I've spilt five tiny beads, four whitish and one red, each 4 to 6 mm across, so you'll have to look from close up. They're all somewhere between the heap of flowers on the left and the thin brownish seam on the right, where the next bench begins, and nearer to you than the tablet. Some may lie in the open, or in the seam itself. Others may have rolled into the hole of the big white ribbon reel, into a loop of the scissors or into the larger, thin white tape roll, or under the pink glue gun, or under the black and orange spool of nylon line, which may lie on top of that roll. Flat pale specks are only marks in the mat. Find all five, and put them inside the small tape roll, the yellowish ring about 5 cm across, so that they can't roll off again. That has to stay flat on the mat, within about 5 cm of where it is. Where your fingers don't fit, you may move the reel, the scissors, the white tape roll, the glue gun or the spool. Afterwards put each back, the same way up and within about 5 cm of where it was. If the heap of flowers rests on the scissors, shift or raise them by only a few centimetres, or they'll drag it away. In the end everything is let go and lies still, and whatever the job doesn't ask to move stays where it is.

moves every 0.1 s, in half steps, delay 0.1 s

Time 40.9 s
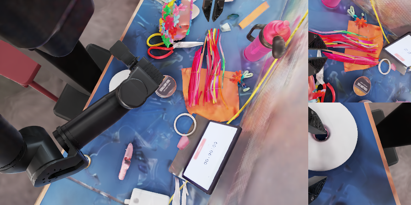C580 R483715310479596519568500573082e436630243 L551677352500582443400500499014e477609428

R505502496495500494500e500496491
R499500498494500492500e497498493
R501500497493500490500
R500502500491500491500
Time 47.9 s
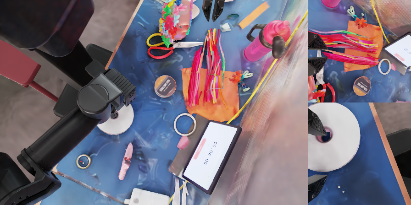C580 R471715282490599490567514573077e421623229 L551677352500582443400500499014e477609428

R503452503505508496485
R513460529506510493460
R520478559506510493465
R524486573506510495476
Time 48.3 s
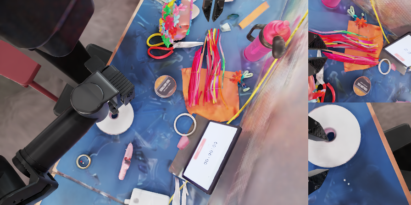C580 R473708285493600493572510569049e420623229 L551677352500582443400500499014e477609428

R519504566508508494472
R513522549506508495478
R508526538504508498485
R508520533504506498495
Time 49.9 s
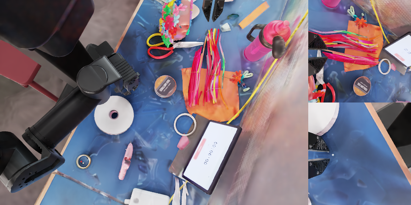C580 R479716300500600500580500560014e421629241 L551677352500582443400500499014e477609428

R495502504
R492504510
R491504513
R490502516
R491502513
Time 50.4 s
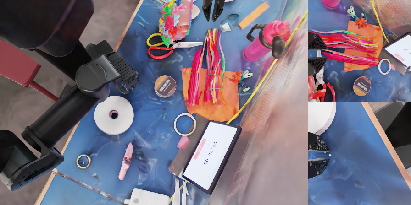C580 R477717301500600500580500560014e420629241 L551677352500582443400500499014e477609428

R489504514
R489504514
R491502513
R495506509
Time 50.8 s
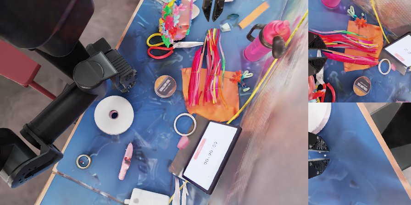C580 R476717303500600500580500560014e419629243 L551677352500582443400500499014e477609428

R497510503
R496510502
R497506503
R498506505
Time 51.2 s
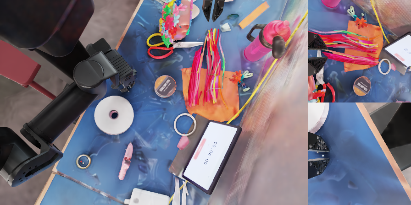C580 R475719303500600500580500560014e419629243 L551677352500582443400500499014e477609428

R498506505
R497504503
R499504503
R499506503
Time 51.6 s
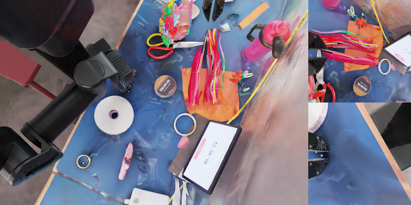C580 R475719303500600500580500560014e419629243 L551677352500582443400500499014e477609428

R499506503
R500500500
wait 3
R500502500
hold
R500502500500500500487
R500502500500500500487
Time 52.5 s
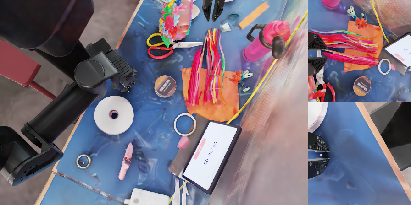C580 R476720304500600501580499560011e420629243 L551677352500582443400500499014e477609428

R500502500500500500492
hold
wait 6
R499478498500502500509
R499454498
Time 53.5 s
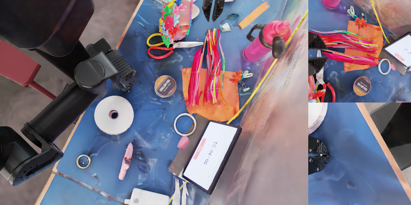C580 R475719304500600500580500560003e419629243 L551677352500582443400500499014e477609428

R507440473501516497500
R511440447501528497500
R498462433500532500500
R486484434500530500500
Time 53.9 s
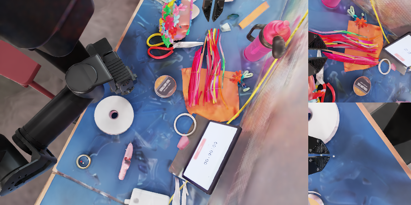C580 R477709296501600500588499548003e415627239 L551677352500582443400500499014e477609428

R480496445500524500500
R476496447500524500500
R474498442503528501500
R475498445501524502500
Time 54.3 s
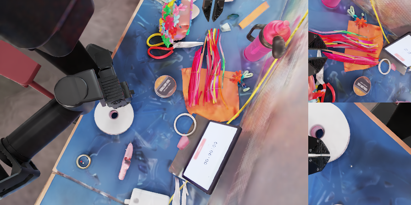C580 R473708284501600500595499530003e408622233 L551677352500582443400500499014e477609428

R471498445498524501500
R465498446500528500500
R464500450500524500500
R464500450500524500500
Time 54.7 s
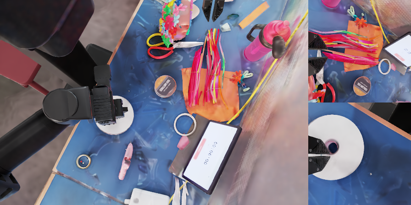C580 R467708272500600500599500512003e400616228 L551677352500582443400500499014e477609428

R458500446500526500500
R461500452500524500500
R460500454501524502500e463464490
R455500450501526502500
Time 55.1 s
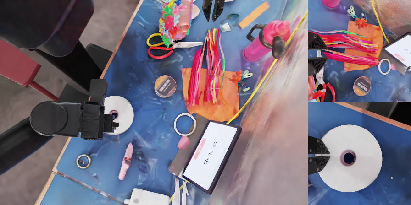C580 R460708262501600500600499494003e394608224 L551677352500582443400500499014e477609428

R457500453500524500500
R456498452500524500500
R455500448500528500500
R460500450498524501500
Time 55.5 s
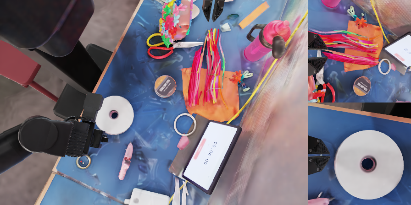C580 R452709251501600501597499475003e388600221 L551677352500582443400500499014e477609428

R457502453499522503500
R455506450500526500500
R460508454498524501500
R460512461499520503500
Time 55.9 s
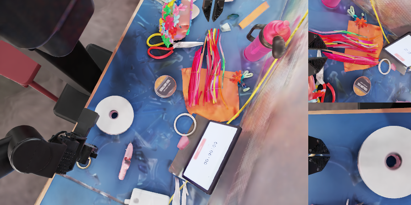C580 R444710242501600501590499457003e384593219 L551677352500582443400500499014e477609428

R467514466501518502500
R473514468498516501500
R479512477498512501500e481496517
R481510487500510500500
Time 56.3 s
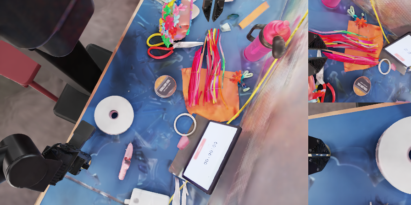C580 R438713235500600500585500447003e381589220 L551677352500582443400500499014e477609428

R488504492500506500500
R489504494501506502500
R491506495
R492506493500506500500
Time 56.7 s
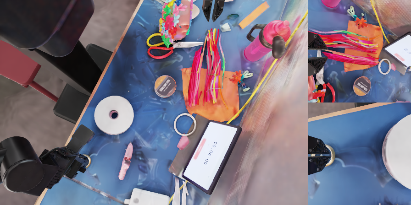C580 R436714232500600500582500443003e379589222 L551677352500582443400500499014e477609428

R492506493500506500500
R490506493500506500500
R490506493500506500500
R494504496
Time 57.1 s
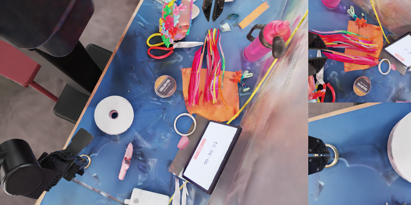C580 R434715231500600500580500439003e378589222 L551677352500582443400500499014e477609428

hold
hold
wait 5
R501508502502500499490
R503518501
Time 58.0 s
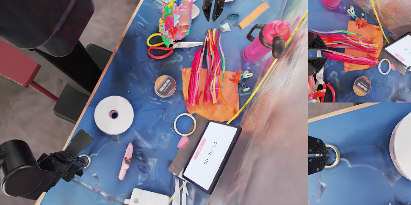C580 R434716230500600500579500439003e378589223 L551677352500582443400500499014e477609428

R500514496498500501514
R501504497497500499511
R502500499500500500508
hold
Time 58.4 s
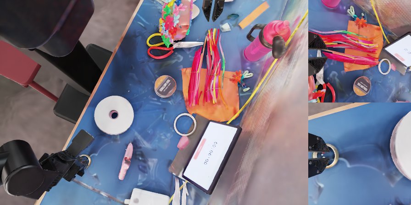C580 R434718230500600500579500438012e378591224 L551677352500582443400500499014e477609428

hold
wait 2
R499490498
R499478498
R506466508500494500500
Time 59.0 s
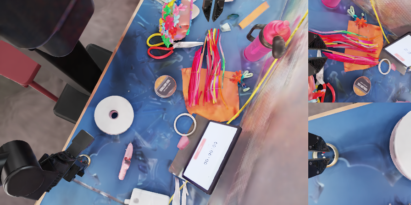C580 R434717230500600500579500438012e378590223 L551677352500582443400500499014e477609428

R514460516500490500500
R530466533500480500500
R543474547500472500500
R539484542502478499500
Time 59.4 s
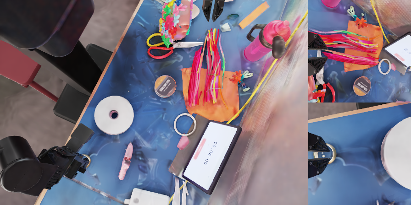C580 R438710234499600499585500447012e380588220 L551677352500582443400500499014e477609428

R542488540501476497500
R547490547499470498500
R542492545502476499500
R546496548502478499500
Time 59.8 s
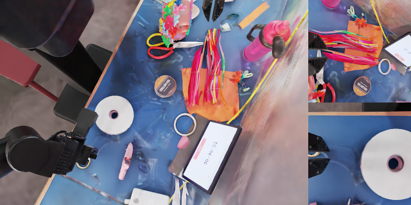C580 R445708243499600499593500464012e385593218 L551677352500582443400500499014e477609428

R551496550501472497500
R542500545502478499500
R539500542500478500500
R546498554501472497500
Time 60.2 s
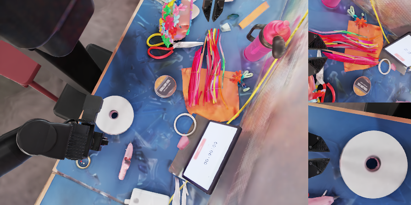C580 R454707251499600500598501481012e389601220 L551677352500582443400500499014e477609428

R540498546501476497500
R538500545500476500500
R540500554500472500500
R537498547502478499500
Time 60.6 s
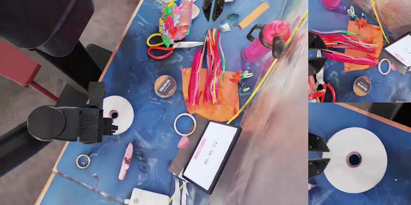C580 R461707261500600499600500500012e394608224 L551677352500582443400500499014e477609428

R533500549502476499500
R536500556499472498500
R529500550500478500500e523532527
R530500552502476499500
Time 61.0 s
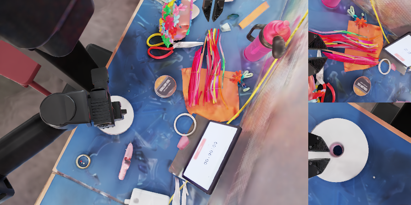C580 R468706272500600500598500519012e400615228 L551677352500582443400500499014e477609428

R533500558502472499500
R527500551500478500500
R526502552499476498500
R526504563499470498500
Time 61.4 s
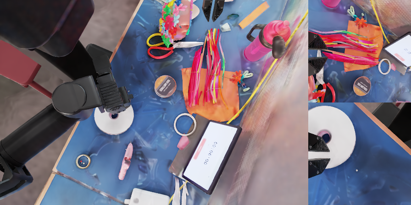C580 R473706282500600500593500536012e407621233 L551677352500582443400500499014e477609428

R524502553500476500500
R519512542502482499500
R514520535500482500500
R508520533500484500500
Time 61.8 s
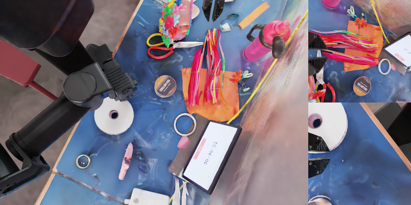C580 R477708292500600500586500551012e413626237 L551677352500582443400500499014e477609428

R510516526500486500500
R505510515500492500500
R503512507
R502516504500496500500
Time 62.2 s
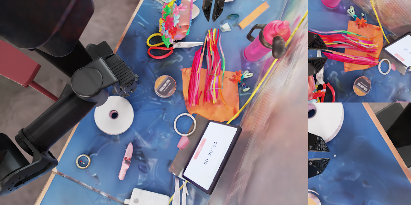C580 R478711297500600500582500557012e417628240 L551677352500582443400500499014e477609428

R501516502
R501514502
R499514503500498500500
R499514503
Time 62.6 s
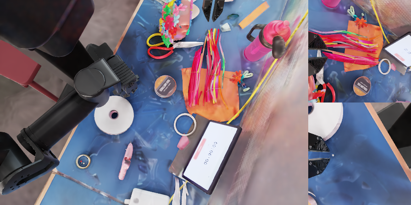C580 R478714297500600500581500559012e418628240 L551677352500582443400500499014e477609428

R500512504500496500500
R500506504
hold
hold
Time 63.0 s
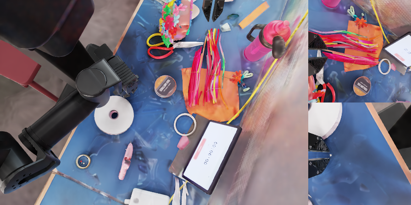C580 R478716297500600500580500560012e418628240 L551677352500582443400500499014e477609428

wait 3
R497502503
R494504507
R492504510
R490504511
R493508508
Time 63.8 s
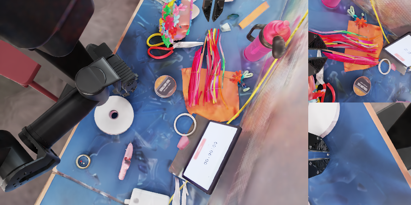C580 R477717299500600500579500561012e418628241 L551677352500582443400500499014e477609428

R495512502
R497510499
R497508499
R498506501
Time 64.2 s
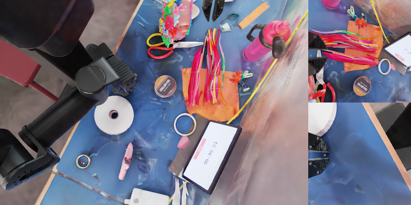C580 R477719299500600500580500561012e418629242 L551677352500582443400500499014e477609428

R498506501
R498504501
R498504501
R498504501
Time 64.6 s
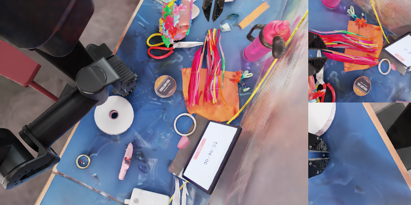C580 R477720299500600500580500560012e418629242 L551677352500582443400500499014e477609428

R500500500
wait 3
R500502500
hold
R500502500500500500488
R500502500500500500488
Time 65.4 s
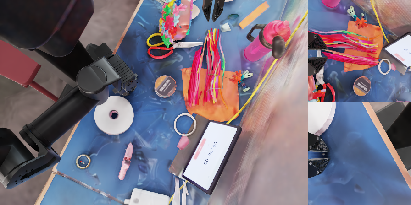C580 R477720300500600500580500561010e418629242 L551677352500582443400500499014e477609428

R497502499500500500493
R497502497
R497502497
R497502497
R497502499
R497502499
R497502497
R497502497
R497502499
R497502497
R497502497
R497502499
R498478496500500500509
R498454496
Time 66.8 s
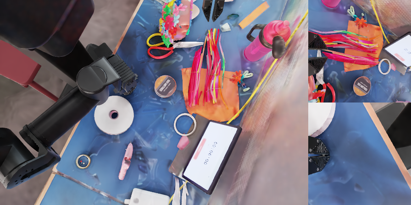C580 R477719300500600500579500561003e418629242 L551677352500582443400500499014e477609428

R506440473500516500500
R509440448502532499500
R496462434501534497500
R481484434499532498500
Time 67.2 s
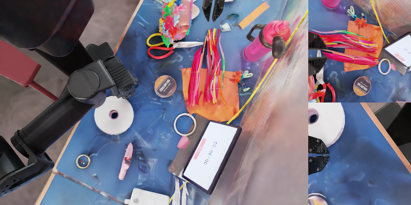C580 R477709292500600500587500549004e414626238 L551677352500582443400500499014e477609428

R476496452500524500500
R474498452500524500500
R467498442500528500500
R470498448501524502500
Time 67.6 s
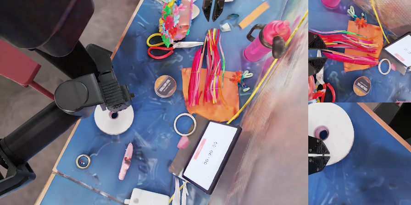C580 R473708281501600500595500531004e406621233 L551677352500582443400500499014e477609428

R467498451501524502500
R465498446500528500500
R465500452500524500500
R463500453500524500500
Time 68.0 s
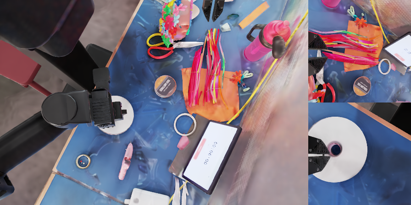C580 R466708270500600500599500512004e398615229 L551677352500582443400500499014e477609428

R458498446500528500500
R463498451498522501500
R463500453500522500500e464466492
R459500448500528500500e461460491
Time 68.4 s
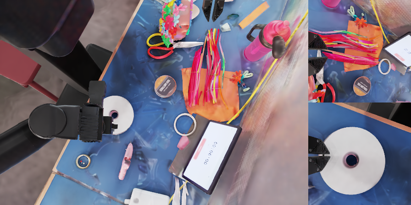C580 R459708260500600500600500495004e392608225 L551677352500582443400500499014e477609428

R459500453498526501500
R462500454500524500500
R457500449500528500500
R464498450498522501500
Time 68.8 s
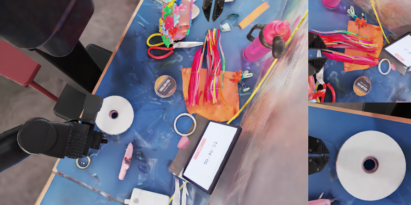C580 R451709250500600501597500475004e386600223 L551677352500582443400500499014e477609428

R462502455500522500500
R459508448500528500500
R462508454498524501500
R466510458496520502500
